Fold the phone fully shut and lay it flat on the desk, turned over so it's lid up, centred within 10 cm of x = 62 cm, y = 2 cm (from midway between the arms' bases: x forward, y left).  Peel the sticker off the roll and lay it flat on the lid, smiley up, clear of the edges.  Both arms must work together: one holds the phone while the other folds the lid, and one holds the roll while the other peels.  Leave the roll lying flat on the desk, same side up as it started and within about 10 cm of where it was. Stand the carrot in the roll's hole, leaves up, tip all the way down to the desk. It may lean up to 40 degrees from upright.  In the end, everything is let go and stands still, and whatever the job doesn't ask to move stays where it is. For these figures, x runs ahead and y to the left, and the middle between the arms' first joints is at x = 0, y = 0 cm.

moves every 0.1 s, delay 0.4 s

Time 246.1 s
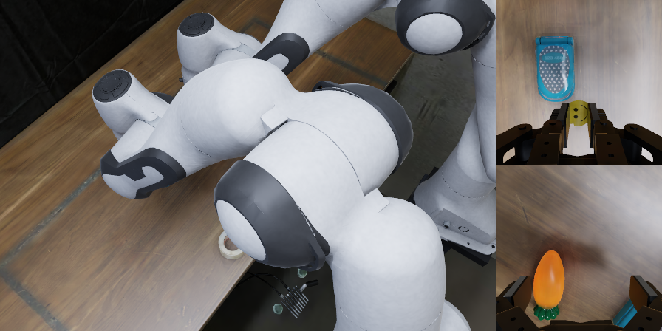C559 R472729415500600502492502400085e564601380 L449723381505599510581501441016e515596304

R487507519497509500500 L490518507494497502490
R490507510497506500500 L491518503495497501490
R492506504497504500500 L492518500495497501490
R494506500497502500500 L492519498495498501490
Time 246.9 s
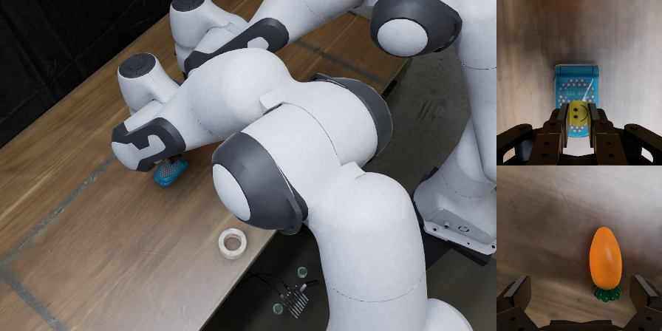C559 R468729429500600502473502404085e560606385 L449732390501600503581502442016e514604314

R497503501 L493516500498498501490
R498502501 L493513500498498501490
L493511500498497501490
L493509500498497501490
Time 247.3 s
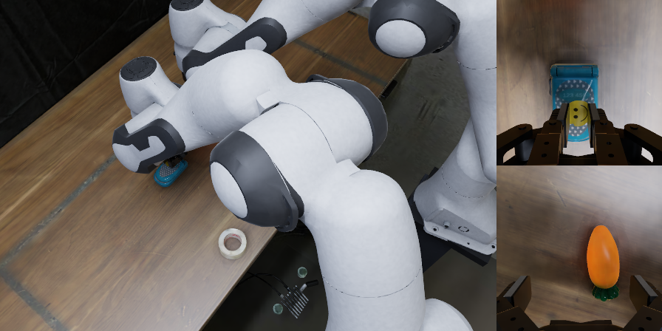C559 R467730429500600500471500404085e559607385 L449735390501600502581500442016e513606316

L494508500498498501490
L494508500498498501490
L494507499
L495506499
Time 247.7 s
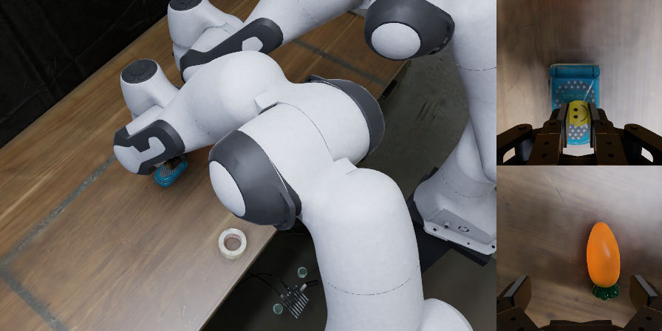C559 R466731429500600499472500404085e559608385 L449736390501600502581500442016e513607317

L497503499
hold
hold
R502499500 L502498499
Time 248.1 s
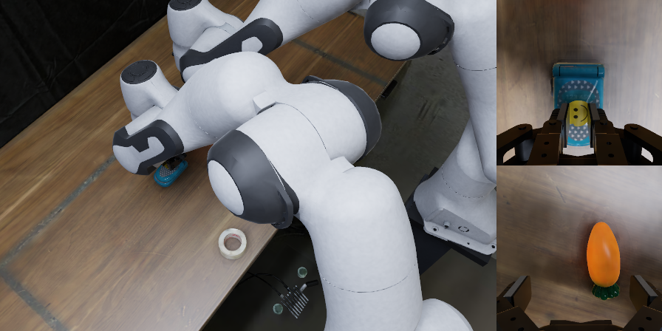C559 R466731429500600500472500404085e558608385 L447738390500600501582500443016e512608318

L502498499
L502498498
L501498498
L501498498
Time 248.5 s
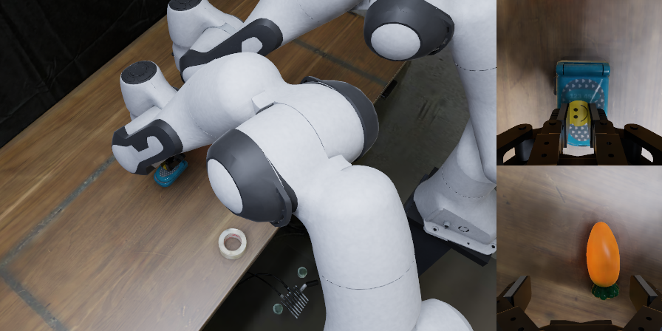C559 R466731429501600500472500404085e559608385 L447738390500600500582500443016e512609318

L502498498
L502498498
L502498498
L501498499
L501498499
L501498499
L501498499
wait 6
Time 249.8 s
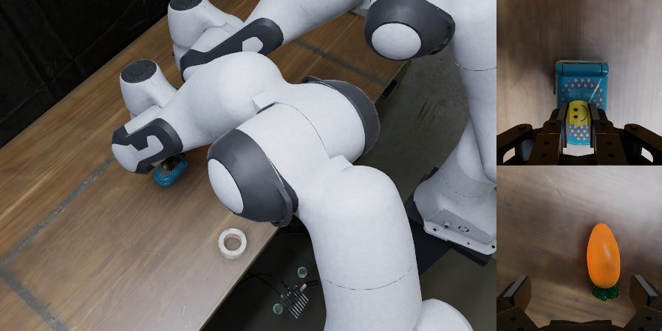C559 R467730429501600500472500404085e559608385 L447738390500600500582500443016e512609318

L501503498
L502506498
L501505498
L501504500
L500503501501500500514
L500503501501500500514
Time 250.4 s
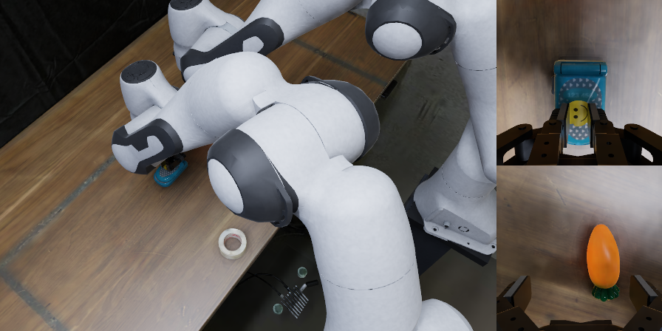C559 R467730429501600500472500404085e559608385 L447738390500600500582500443016e512609318

L500503501501500500514
L499503502501500500507
L499502502
L499502503
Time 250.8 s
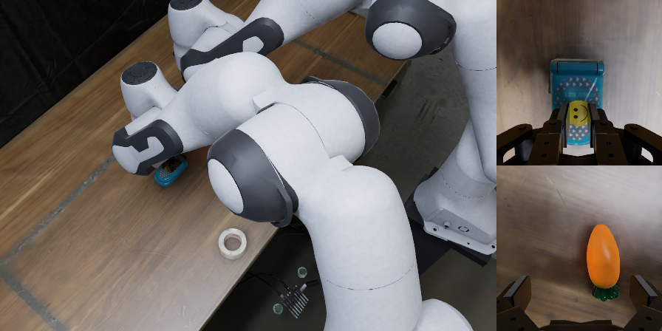C559 R467730429501600500472500404085e559608385 L448739389500600499582499443024e512609318

L499502503
L499502502
L499502502
L499502501
hold
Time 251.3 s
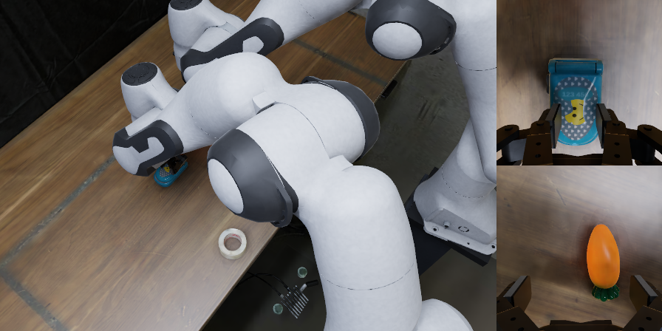C559 R467730429501600500472500404085e559608385 L448739389500600499582499443031e512609318

L499486499
L500472497501500499500
L500472497
L502470482504500497506
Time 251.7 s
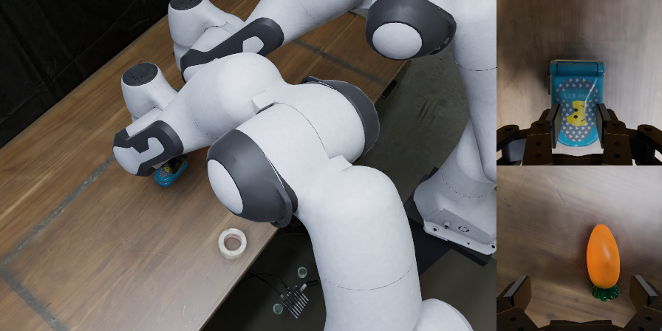C559 R467730429501600500472500404085e559608385 L448739389500600500583500444031e512608318

L505474466506501494506
L507479461506501493500
L507481454508501492506
L508482453510501492506
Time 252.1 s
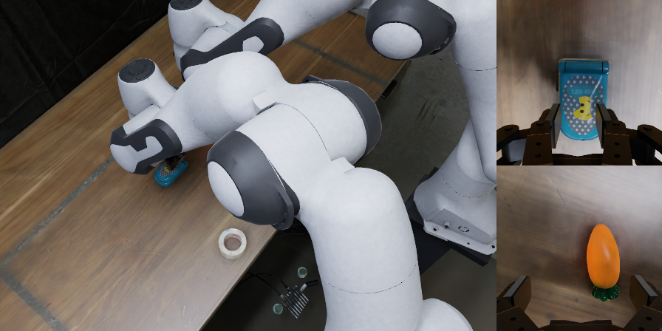C559 R467730429501600500472500404085e559608385 L446734390499600502583502444033e512606315

L509483453511501492500
L510483451511501493507
L510482451512501493507
L510482453512501493500
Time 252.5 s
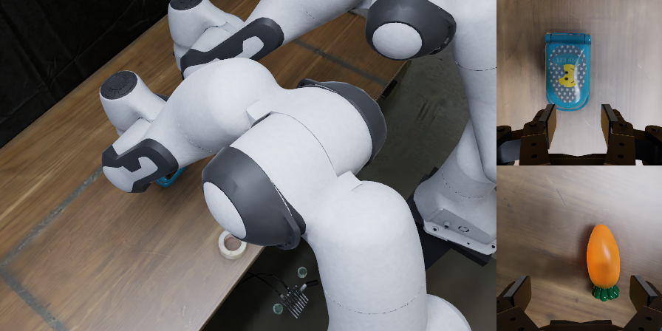C559 R467730429501600500472500404085e559608385 L445730378507599509583500444043e511600307

R495502496499498495500 L510482453512502493506
R491504492498496490500 L510482453512502492506
R488505490498494486500 L512482455511502492500
R484508492498493484500 L512482456512502491507
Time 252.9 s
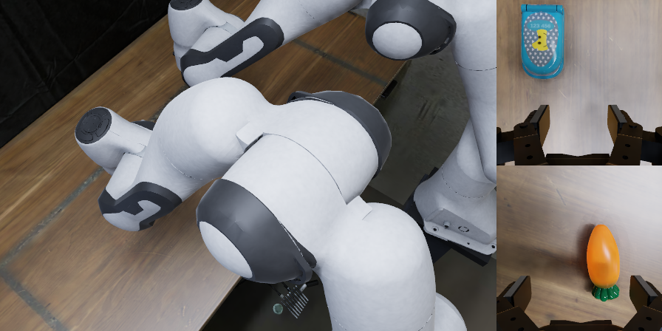C559 R467730429501600500472500404085e559608385 L445727364514597520583499444050e511594297

R483511494499492483500 L512481456512502491507
R483513497499492483500 L511481458512502491500
R487519501500493486500 L510480457512502491507
R491523504501494489500 L509480458513502491507
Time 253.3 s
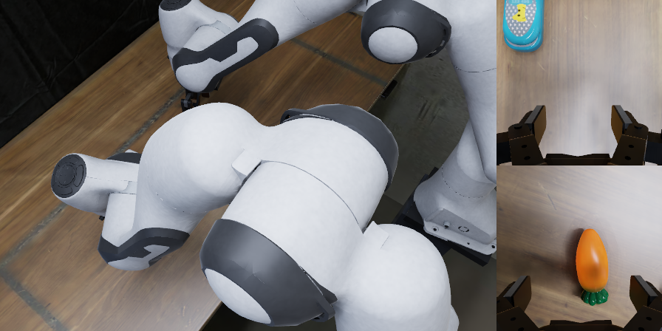C559 R466730424510599496476498403085e556612385 L445725349520593530583500444059e511590288

R495524506501496491500 L509481461513501492500
R498518507502497493500 L508484473510501494500
R499516507502497495492 L508485479509501495506
R501513507502498496492 L508485484508501495506
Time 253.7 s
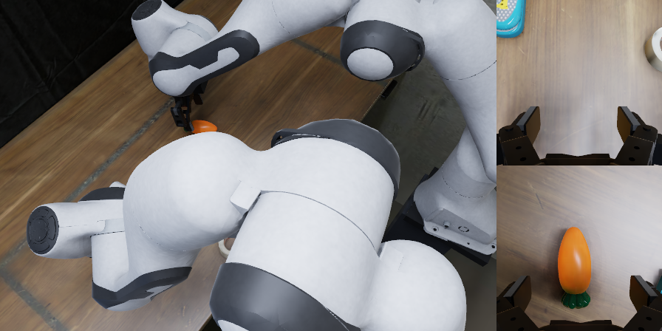C559 R462734421522597494481498402085e550620385 L446722335528588538582499443071e512588281

R502512507502498497495 L507486486508501495500
R503510506502498497500 L506487487508501496500
R502509507502498498500 L505487489507501496500
R501508507503498498500 L505488491506501497500
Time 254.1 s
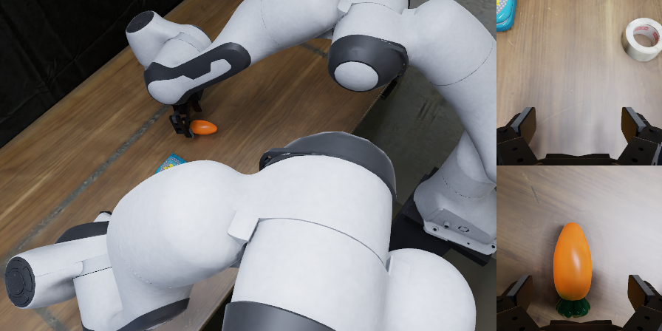C559 R462740421526596493482498402077e547626386 L447720325532583545582499443077e512587277

R501508507503498499500 L505488493506501497500
R500508507503498499500 L504488494506501497500
R501509507503498499500 L504488494506501497500
R502509507503498499500 L503488495506501498500
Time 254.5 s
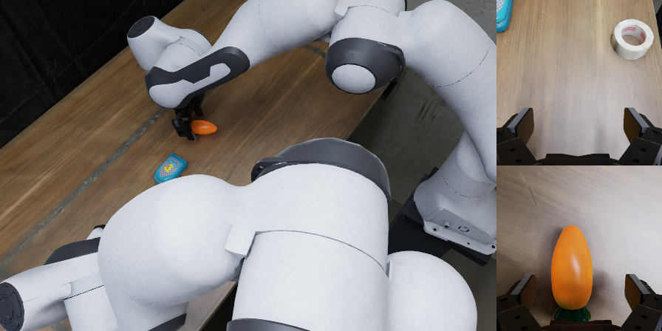C559 R463742421527596493483498402077e546627386 L447719321535581548582499442077e511587275

R501507507503498499500 L502488498505501498500
R501505507503498499500 L502489500504500498500
R501503507503498498500 L502489503504500499500
R501502507502498498500 L502489504503500499500
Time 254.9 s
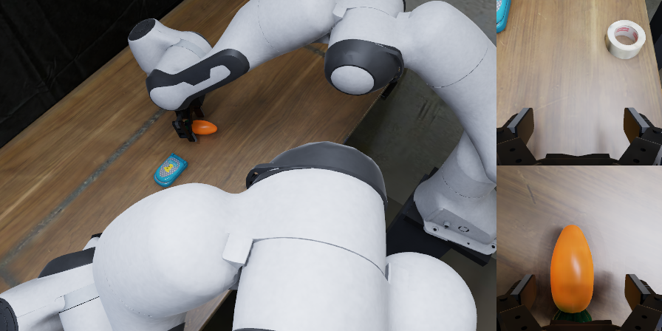C559 R463744421527596493483498402077e546628386 L448719318537579550581499442077e511587274

R501502506502498499500 L502490504503501499500
R501502505 L502490504503501499500
R500501504 L501491503503500499500
R499501503 L500494502
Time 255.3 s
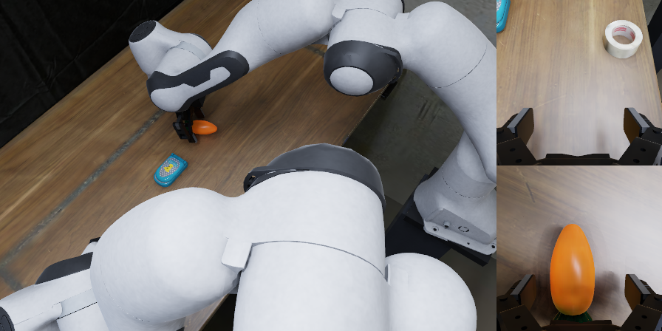C559 R464745421527596494483498401077e546629386 L448718317537578550581499442077e511587274

R498500502 L500497501
R498500501
L500501502
L500502502
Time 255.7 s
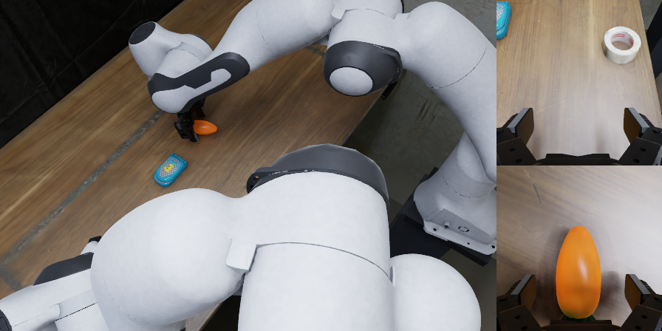C559 R464745422528596496485500401077e546629386 L448716317538577552581500442077e512586273

L500502501
hold
L499502499
L499502499
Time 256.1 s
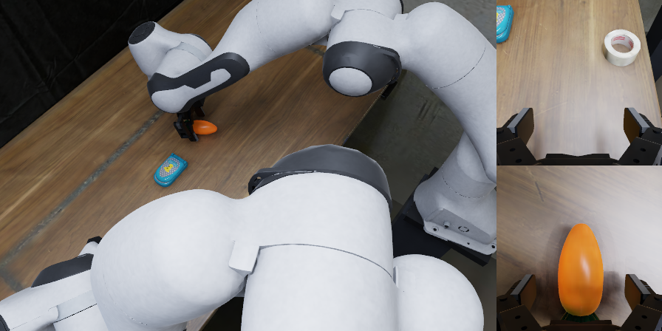C559 R464745423528596496484500401077e546629386 L449715318538576553581500442077e512586273

hold
hold
hold
hold
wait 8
